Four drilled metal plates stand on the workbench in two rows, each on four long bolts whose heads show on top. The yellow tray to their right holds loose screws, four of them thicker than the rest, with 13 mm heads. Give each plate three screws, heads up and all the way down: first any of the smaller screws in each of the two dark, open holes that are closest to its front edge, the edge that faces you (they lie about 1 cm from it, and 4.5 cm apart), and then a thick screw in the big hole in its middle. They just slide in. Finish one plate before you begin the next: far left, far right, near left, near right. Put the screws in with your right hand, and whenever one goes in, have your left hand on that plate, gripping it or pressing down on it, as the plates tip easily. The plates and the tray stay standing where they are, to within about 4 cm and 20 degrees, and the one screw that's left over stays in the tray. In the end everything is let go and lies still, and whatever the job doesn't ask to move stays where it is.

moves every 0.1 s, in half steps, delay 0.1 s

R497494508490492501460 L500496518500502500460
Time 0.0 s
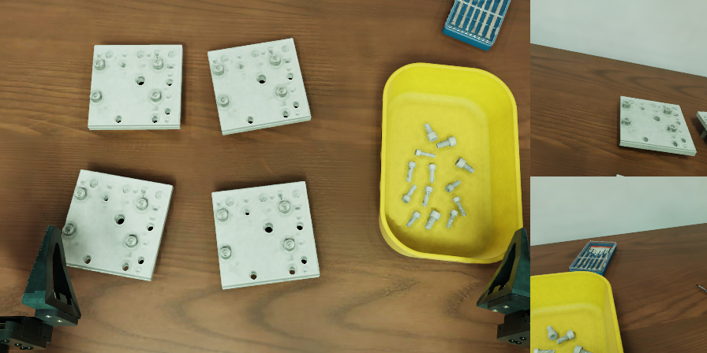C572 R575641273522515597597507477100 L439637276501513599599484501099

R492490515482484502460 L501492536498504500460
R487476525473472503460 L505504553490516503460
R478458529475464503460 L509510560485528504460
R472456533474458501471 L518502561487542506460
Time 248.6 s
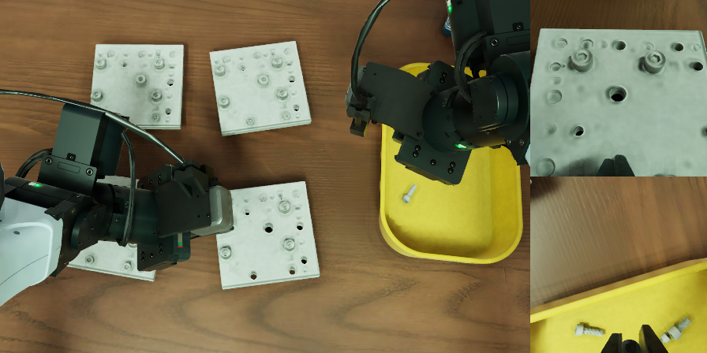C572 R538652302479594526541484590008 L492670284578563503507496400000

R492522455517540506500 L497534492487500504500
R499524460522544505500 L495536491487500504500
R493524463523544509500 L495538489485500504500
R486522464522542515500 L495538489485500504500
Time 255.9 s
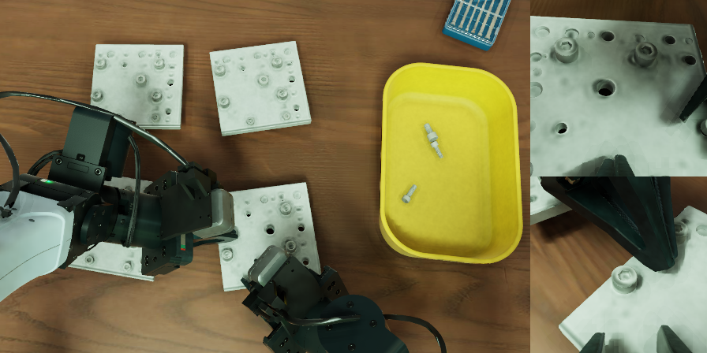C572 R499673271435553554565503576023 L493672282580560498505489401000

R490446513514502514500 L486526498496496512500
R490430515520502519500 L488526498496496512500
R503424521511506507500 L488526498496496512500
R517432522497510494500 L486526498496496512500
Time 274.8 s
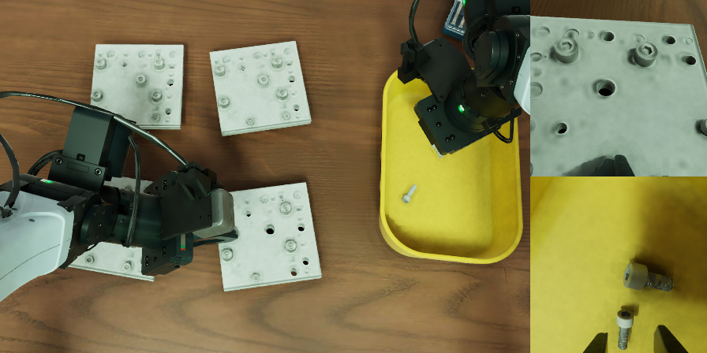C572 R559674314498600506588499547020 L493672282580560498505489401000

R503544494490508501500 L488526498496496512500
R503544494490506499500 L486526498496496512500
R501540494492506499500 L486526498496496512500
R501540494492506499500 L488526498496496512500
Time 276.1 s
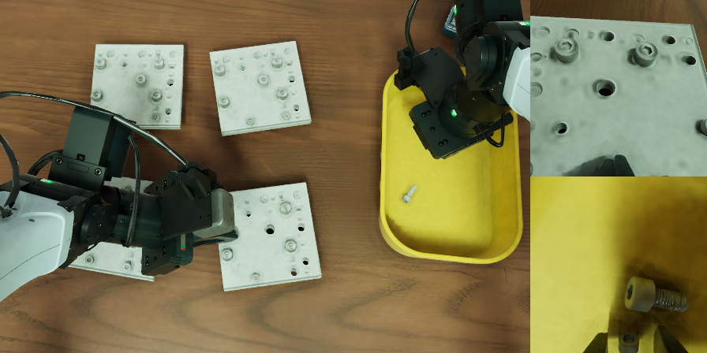C572 R559681313497600501590502544020 L493672282580560498505489401000

R501508496 L488526498496496512500
R501504496 L488526498496496512500
R501504496 L486526498496496512500
R501502496 L488526498496496512500
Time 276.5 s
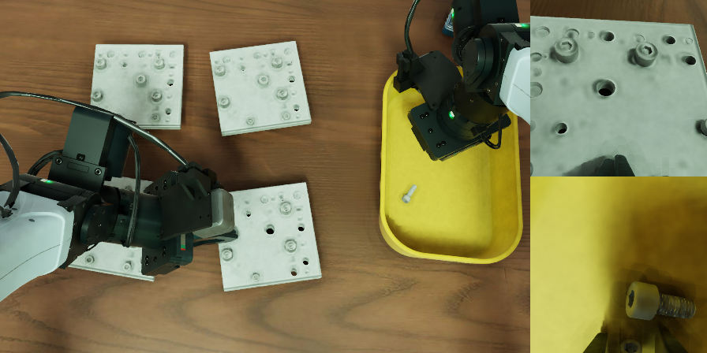C572 R559681313497600500590502543020 L493672282580560498505489401000

R501502496 L488526498496496512500
R501504496 L488526498496496512500
R501504496 L486526498496496512500
R501502496 L486526498496496512500
L488526498496496512500
L488526498496496512500
L486526498496496512500
R500502498500498500494 L486526498496496512500
R500500498500498500494 L488526498496496512500
R500500498498498500490 L488526498496496512500
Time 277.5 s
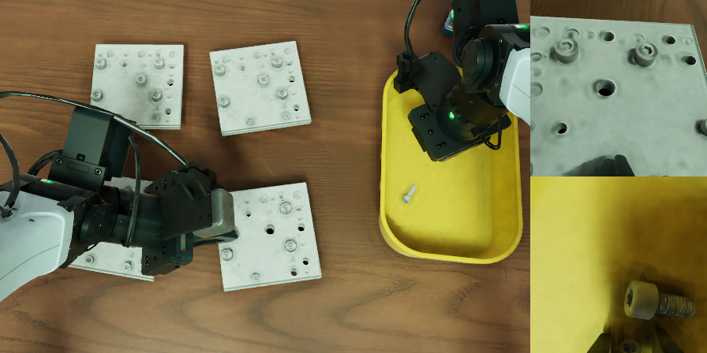C572 R559681313498600500590502543015 L493672282580560498505489401000

R500502498498500500492 L488526498496496512500
R500500498500500500494 L486526498496496512500
R498500498500500500495 L486526498496496512500
R498500498498498500495 L488526498496496512500
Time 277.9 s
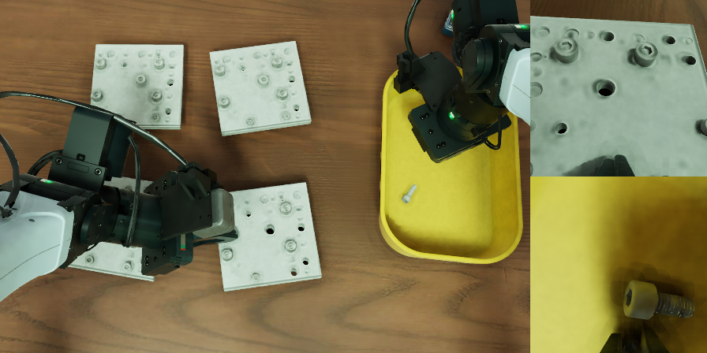C572 R559681313498600500590502543008 L493672282580560498505489401000

R498500498498498500495 L488526498496496512500
R499478506506500501504 L486526498496496512500
R498456514514500502500 L486526498496496512500
R498430518520500501500 L488526498496496512500
R497406524526500501500 L488526498496496512500
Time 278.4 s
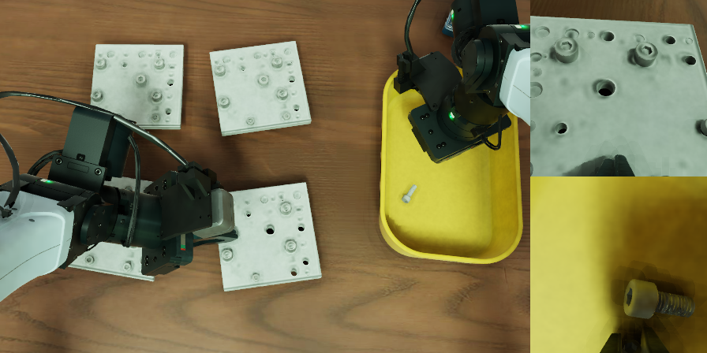C572 R559681313498600501590501543008 L493672282580560498505489401000

R495386524535502507500 L488526498496496512500
R494382515539504511500 L486526498496496512500
R515400506535508496500 L486526498496496512500
R540418499527514479500 L488526498496496512500
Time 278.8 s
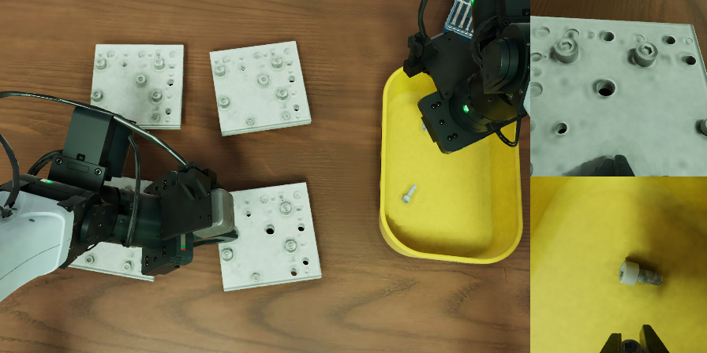C572 R559666314497598517590495543008 L493672282580560498505489401000

R563434494523520465500 L488526498496496512500
R577438494522524454500 L488526498496496512500
R583432495523524448500 L486526498496496512500
R583428495523526446500 L486526498496496512500
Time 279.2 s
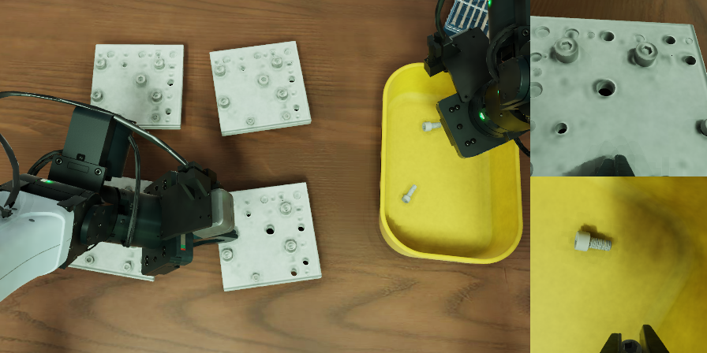C572 R567662312516596522591477536008 L493672282580560498505489401000

R584426493523526446500 L488526498496496512500
R586424491525526447500 L488526498496496512500
R565424480532524454500 L486526498496496512500
R544424469539524461500 L488526498496496512500
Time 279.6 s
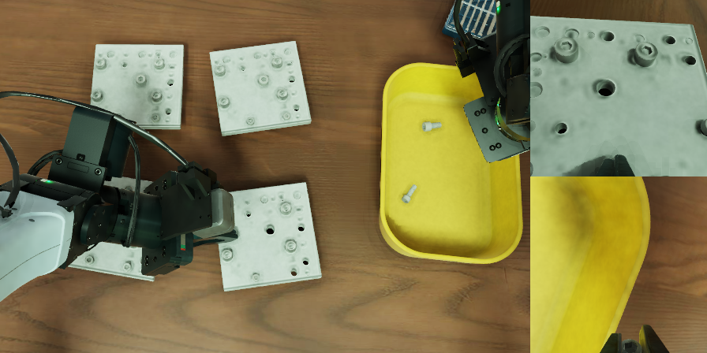C572 R579655309543586529584451522008 L493672282580560498505489401000

R516424456548522472500 L488526498496496512500
R496426451555520481500 L488526498496496512500
R483436447558518489500 L486526498496496512500
R474444448559518497500 L488526498496496512500
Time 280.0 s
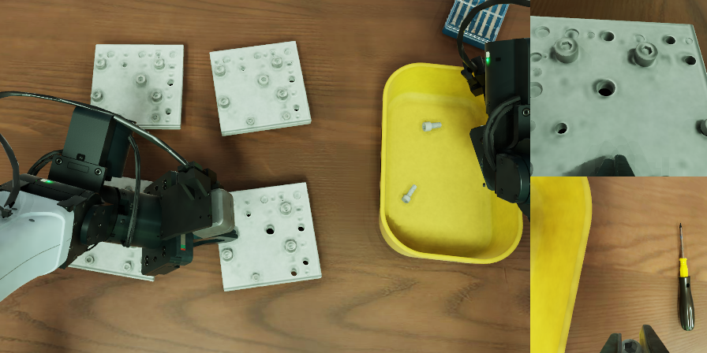C572 R576649301551572546580441503008 L493672282580560498505489401000

R464454451556514505500 L488526498496496512500
R457460454557510511500 L486526498496496512500
R451464457556506517500 L486526498496496512500
R447468457554504521500 L488526498496496512500
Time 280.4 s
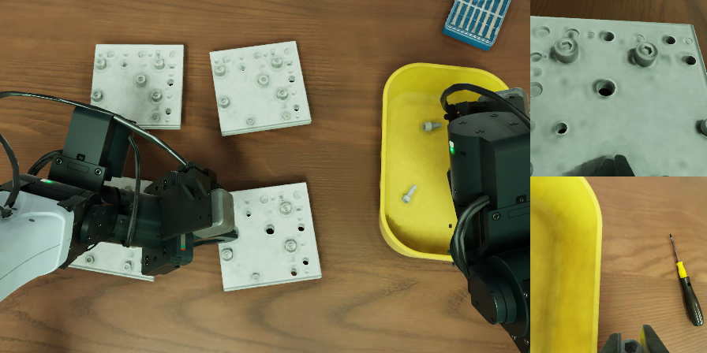C572 R568647294548562562583445491008 L493672282580560498505489401000

R439474460549498524500 L488526498496496512500
R434480463545494528500 L486526498496496512500
R455482474533498522500 L488526498496496512500
R453484476529496524500 L488526498496496512500
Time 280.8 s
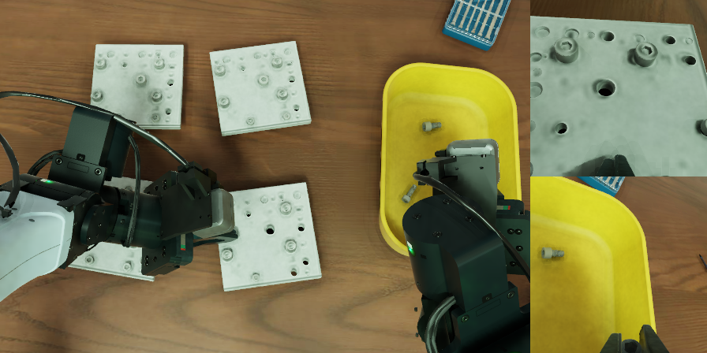C572 R556648288534553577590459488008 L493672282580560498505489401000

R443486477529492526500 L486526498496496512500
R446486477527492524500 L486526498496496512500
R446492477523490525500 L488526498496496512500
R441494474521488527500 L488526498496496512500
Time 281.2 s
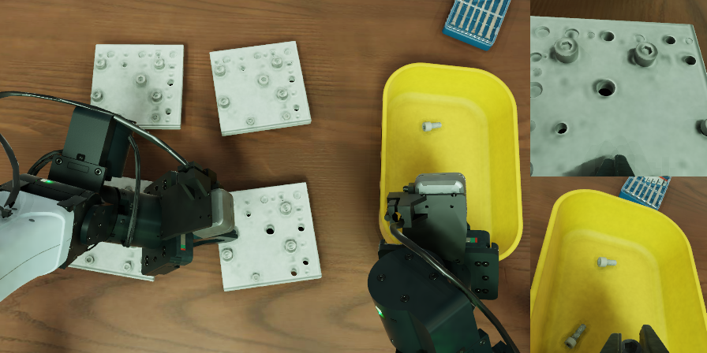C572 R546649285523549584595468493008 L493672282580560498505489401000

R441496474519486527500 L488526498496496512500
R439500476517486526500 L486526498496496512500
R437506476515486526500 L488526498496496512500
R435514475513484526500 L488526498496496512500
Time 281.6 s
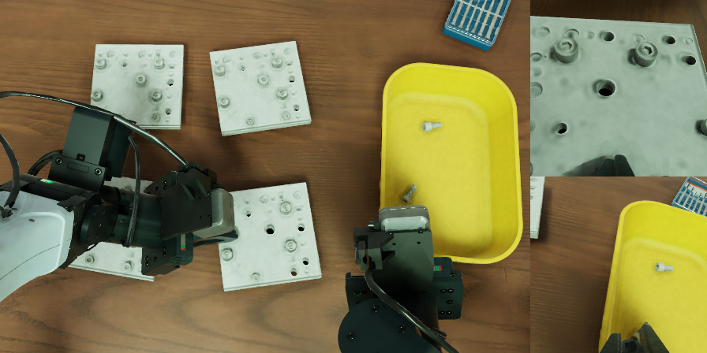C572 R534652280505545589598480504008 L493672282580560498505489401000

R437524476511484524500 L486526498496496512500
R437530476509484521500 L486526498496496512500
R441530476508484519500 L488526498496496512500
R458522483506488515500 L488526498496496512500
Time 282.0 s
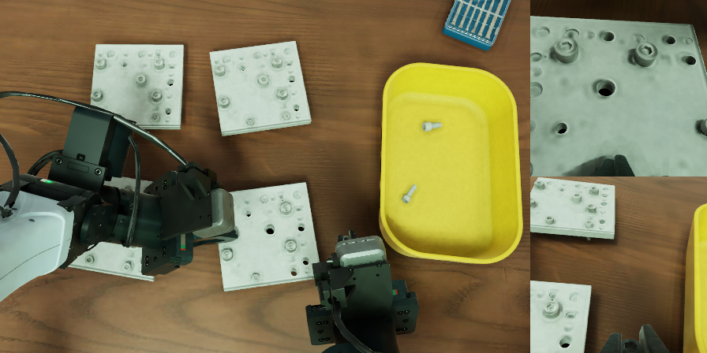C572 R520659276487540591598492518008 L493672282580560498505489401000

R471522488507492511500 L486526498496496512500
R477522493507494511500 L486526498496496512500
R479524493503494506500 L488526498496496512500
R483520494503494504500 L488526498496496512500
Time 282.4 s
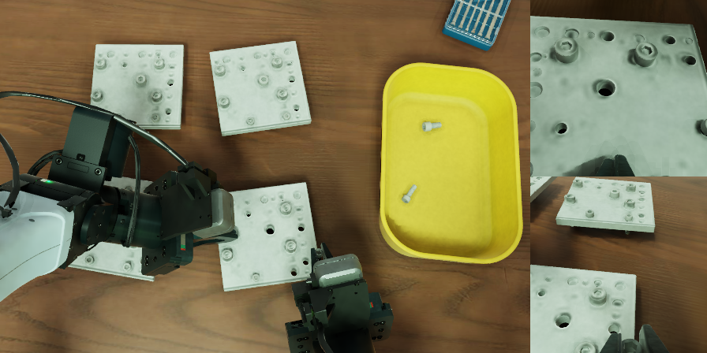C572 R516664274481537591597496522008 L493672282580560498505489401000

R482512496503494506500 L488526498496496512500
R484510496503494504500 L486526498496496512500
R484506496503496504500 L486526498496496512500
R484506496502494502500 L488526498496496512500
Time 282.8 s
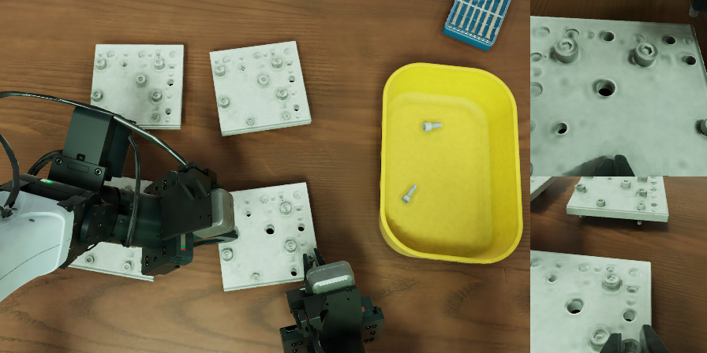C572 R515667274479536591597497524008 L493672282580560498505489401000

R486506496502494502500 L488526498496496512500
R486504496501494504500 L488526498496496512500
R488502496 L486526498496496512500
R490496499 L488526498496496512500
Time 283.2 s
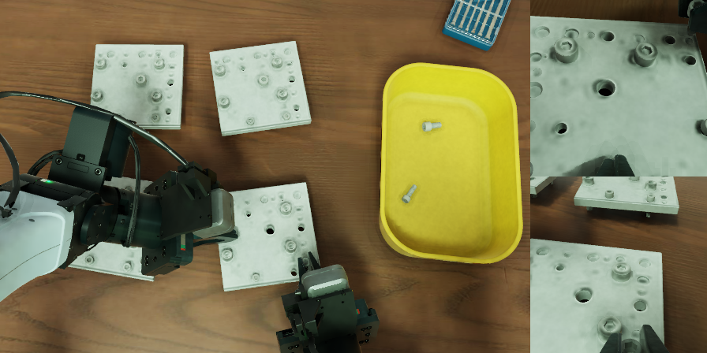C572 R514669273477536590597497526008 L493672282580560498505489401000

R490492501 L488526498496496512500
R492490501 L486526498496496512500
R492490501 L486526498496496512500
R492488501 L488526498496496512500
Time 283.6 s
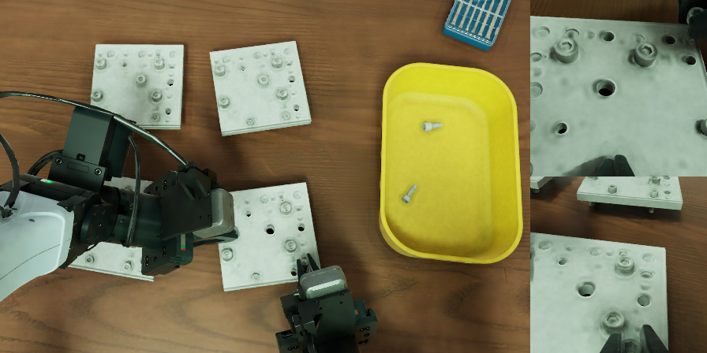C572 R514669273476536590596497526008 L493672282580560498505489401000

R492490501 L488526498496496512500
R494490501 L486526498496496512500
R494492501 L486526498496496512500
R496492501 L488526498496496512500
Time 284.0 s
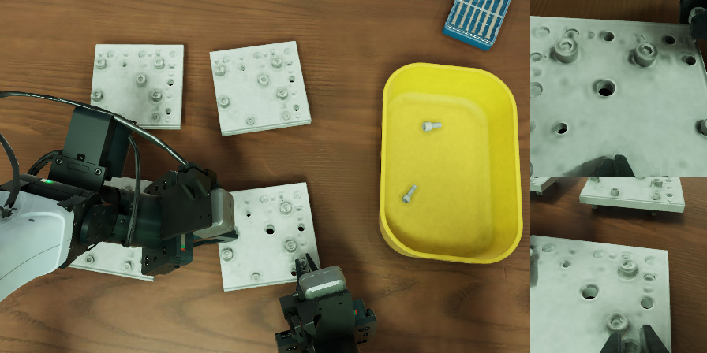C572 R513669273476536590596498527008 L493672282580560498505489401000

R496492501 L488526498496496512500
R498494502 L488526498496496512500
R498496502 L486526498496496512500
L486526498496496512500
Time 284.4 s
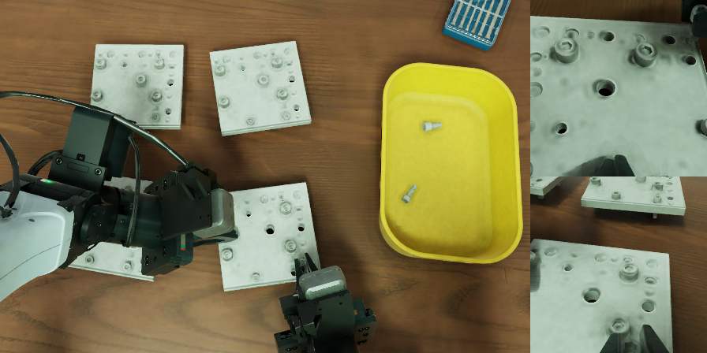C572 R513668273475535590596498527008 L493672282580560498505489401000

L488526498496496512500
R490498499499496504500 L488526498496496512500
R480498495497490506500 L486526498496496512500
R482504498498492504500 L488526498496496512500
R488508498 L488526498496496512500
R494514499498498500500 L486526498496496512500
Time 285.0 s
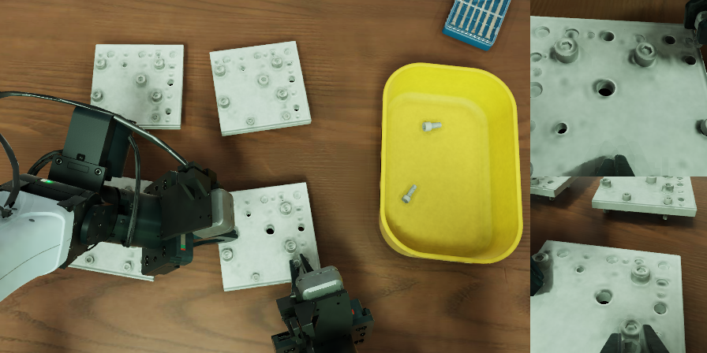C572 R511667273471534590595501530008 L493672282580560498505489401000

R501524496495498493500 L486526498496496512500
R501524496493498491500 L488526498496496512500
R501524496493498491500 L488526498496496512500
R501524496495498493500 L488526498496496512500
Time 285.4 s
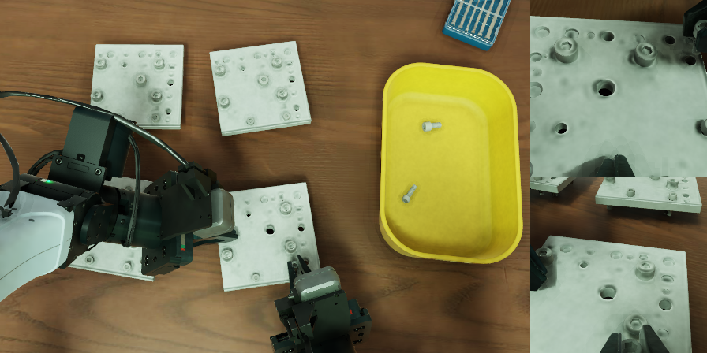C572 R511670273472537589595499531008 L493672282580560498505489401000

R500522498495498495500 L488526498496496512500
R500522498497500496500 L486526498496496512500
R500518500 L486526498496496512500
R502520500 L488526498496496512500
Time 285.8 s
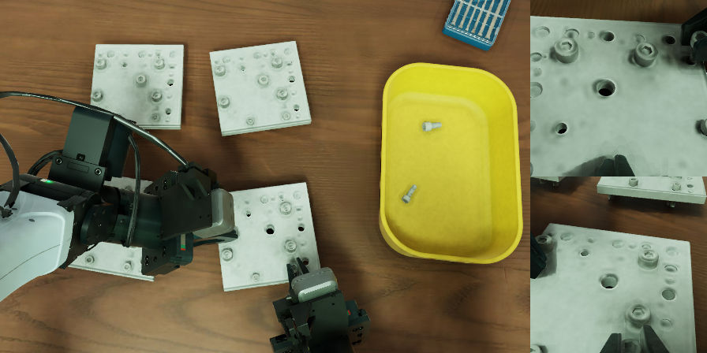C572 R511671273471537588595499531008 L493672282580560498505489401000

R502520500 L488526498496496512500
R504518499497500494500 L486526498496496512500
R504514497497500496500 L486526498496496512500
R504512497 L488526498496496512500
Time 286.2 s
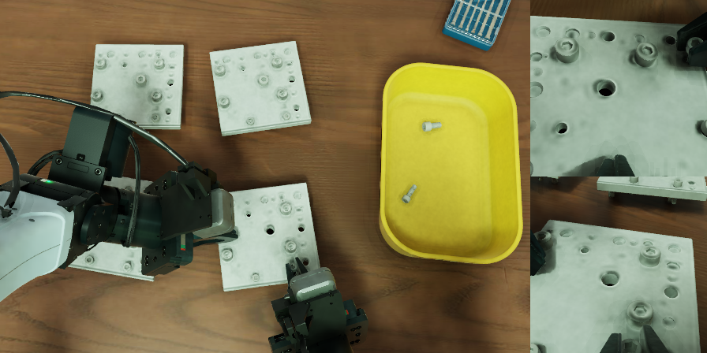C572 R511672273471538588595499531008 L493672282580560498505489401000

R504512497 L488526498496496512500
R504510497 L488526498496496512500
R504510497 L486526498496496512500
R504510497 L486526498496496512500
R504510497 L488526498496496512500
R502508498 L488526498496496512500
R502508498 L486526498496496512500
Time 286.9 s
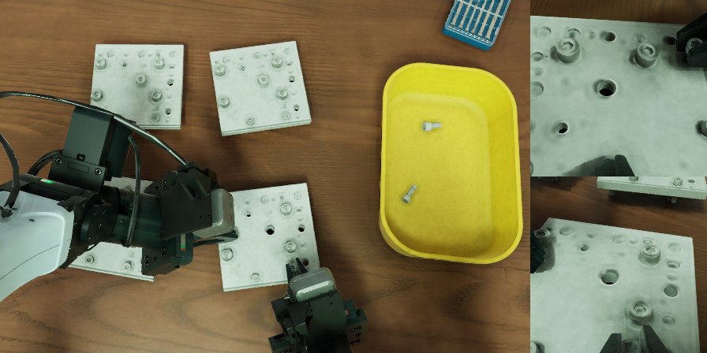C572 R511672272472538588595498531008 L493672282580560498505489401000

R502506498 L486526498496496512500
R502506498 L488526498496496512500
R502504498 L488526498496496512500
L486526498496496512500
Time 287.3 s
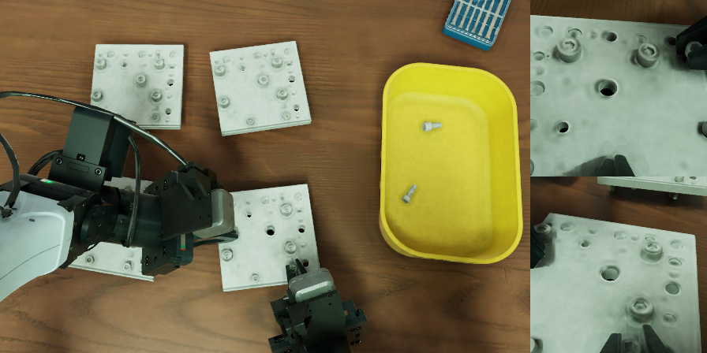C572 R511673272472539588595498531008 L493672282580560498505489401000

L486526498496496512500
L486526498496496512500
L488526498496496512500
L488526498496496512500
L486526498496496512500
L486526498496496512500
R502500500500500500516 L488526498496496512500
R500500500500500500516 L488526498496496512500
R494482503503500508510 L488526498496496512500
R487460508508500517500 L486526498496496512500
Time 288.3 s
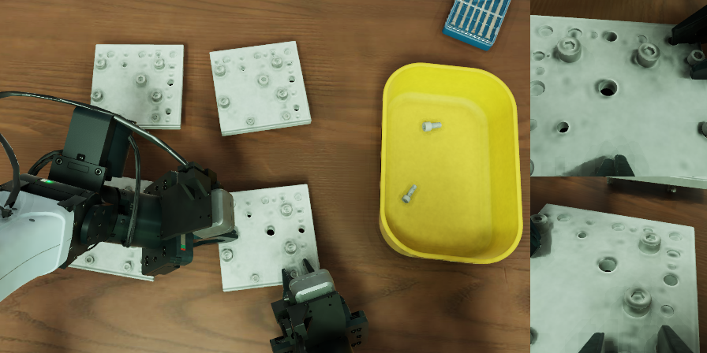C572 R511674272472540587595497532023 L493672282580560498505489401000

R480436512513500526500 L486526498496496512500
R478414513518500533500 L486526498496496512500
R486412514509494525500 L488526498496496512500
R496420516498486514500 L488526498496496512500
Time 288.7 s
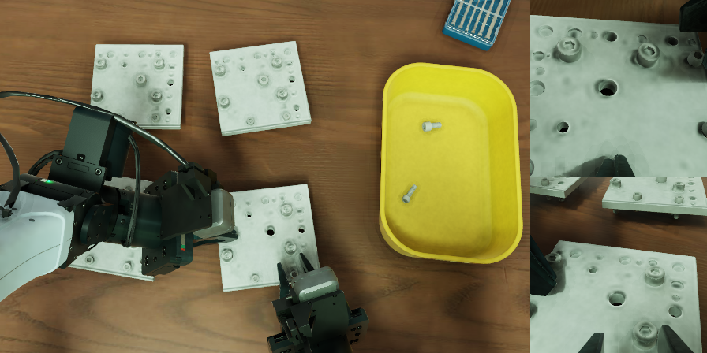C572 R510666273468536588594503533023 L493672282580560498505489401000

R505420525489476507500 L486526498496496512500
R506418535485466504500 L486526498496496512500
R501420542485458504500 L488526498496496512500
R494424546485448504500 L488526498496496512500
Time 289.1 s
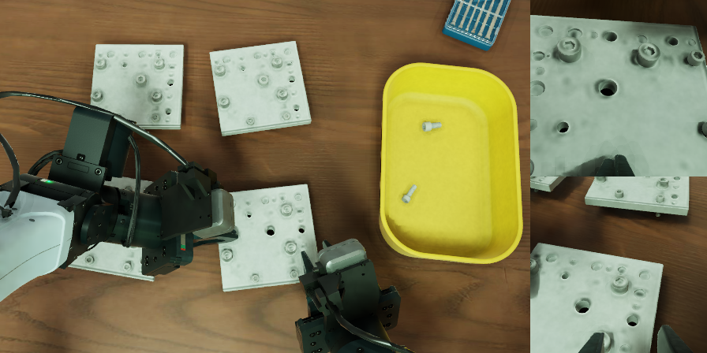C572 R519660278465551578592505538023 L493672282580560498505489401000

R496438546486444498500 L486526498496496512500
R496442544488440496500 L486526498496496512500
R496442544493438495500 L488526498496496512500
R502446545493438491500 L488526498496496512500
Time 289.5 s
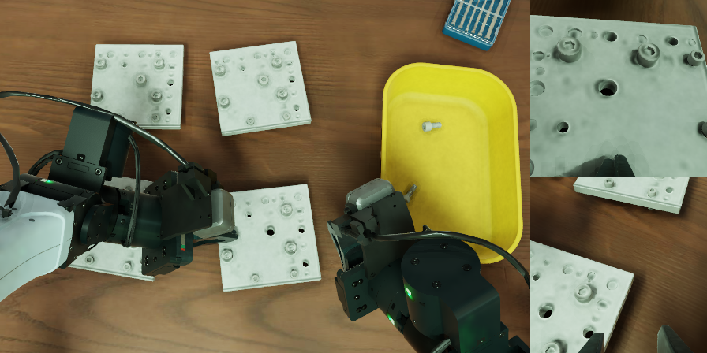C572 R525659285455567559584509554023 L493672282580560498505489401000

R508450547497438490500 L486526498496496512500
R515448554502438488500 L486526498496496512500
R521448559506440487500 L488526498496496512500
R524450564508440485500 L488526498496496512500
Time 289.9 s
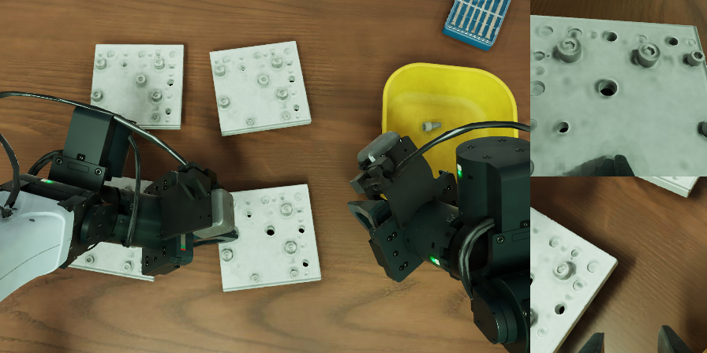C572 R531658290451578538572512568023 L493672282580560498505489401000

R530454566510442483500 L486526498496496512500
R533458571512444481500 L486526498496496512500
R539464572515446480500 L488526498496496512500
R543468574515446480500 L488526500496496512500
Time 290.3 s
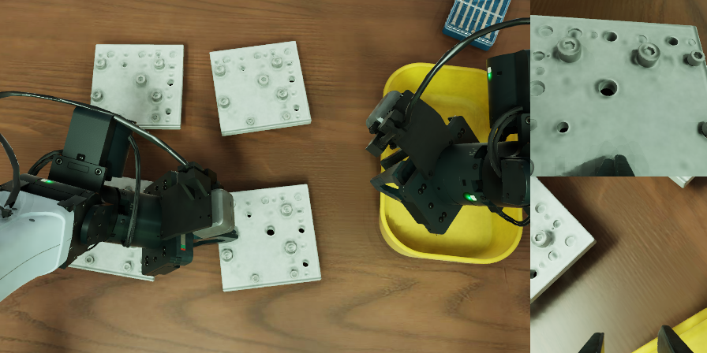C572 R537656297452586517554513583023 L493672282580560498505489401000

R549476573515448478500 L486526498496496512500
R553482575517448474500 L488526500496496512500
R557488572516450472500 L488526500496496512500
R561494572516450470500 L488526500496496512500
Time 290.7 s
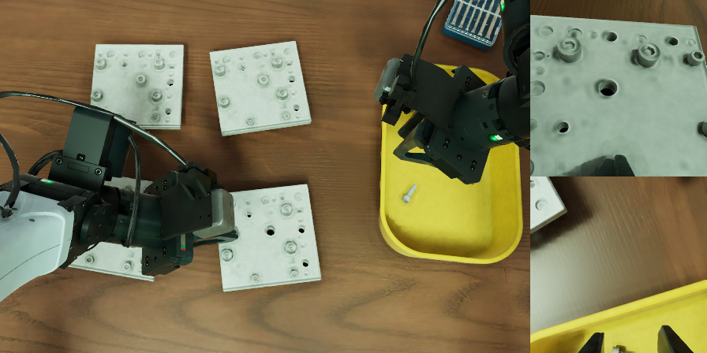C572 R543655306460592504534511593023 L493672282580560498505489401000

R564502571514452468500 L488526500496496512500
R564508567514452468500 L488526500496496512500
R559522558514452468500 L488526500496496512500
R556532552514454468500 L488526500496496512500
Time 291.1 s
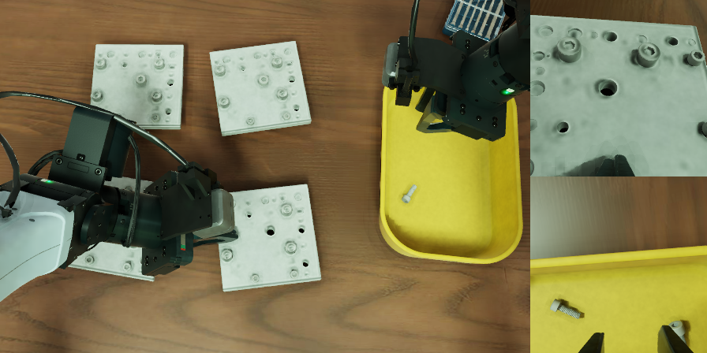C572 R550658315475597497513506599023 L493672282580560498505489401000

R546542538513454465500 L488526500496496512500
R537544529510458467500 L488526500496496512500
R527530524511466475500 L488526500496496512500
R517526522510472481500 L488526500496496512500
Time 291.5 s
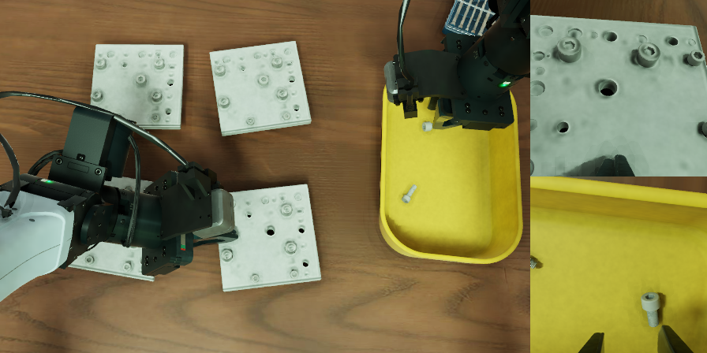C572 R556666318492600496494503600023 L493672282580560498505489401000

R512526516508476485500 L488526500496496512500
R511532509506480487500 L488526500496496512500
R507532505504482488500 L488526500496496512500
R507526505503484490500 L488526500496496512500
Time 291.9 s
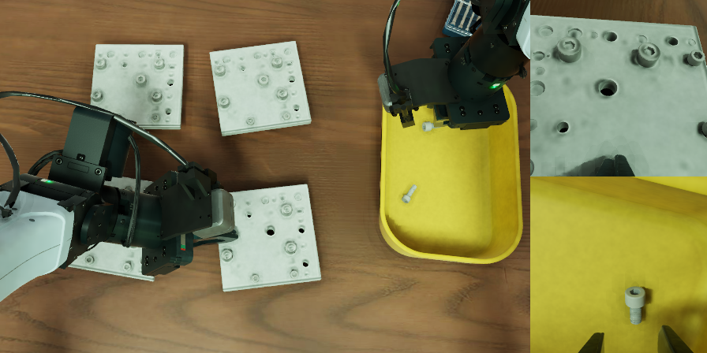C572 R557670319498600498485502599023 L493672282580560498505489401000

R507516507503488492500 L488526500496496512500
R507516507502492496500 L488526500496496512500
R505518509502494496500 L488526500496496512500
R503524506502494498500 L488526500496496512500
